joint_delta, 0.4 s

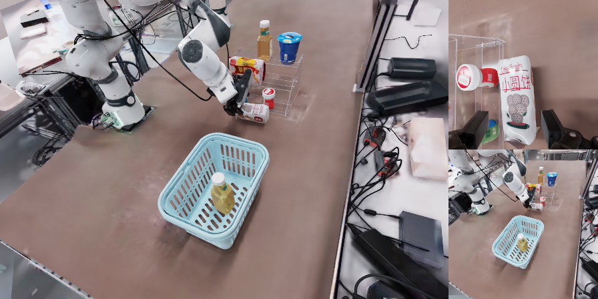R joints 5 12 0 -133 57 146 -38, 554 122 117, 19 48 -85, -3 -87 -50, 62. Camera 879 -606 743, -36 57 -74, 90 41 -12

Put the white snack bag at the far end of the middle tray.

R504552517523541529469501
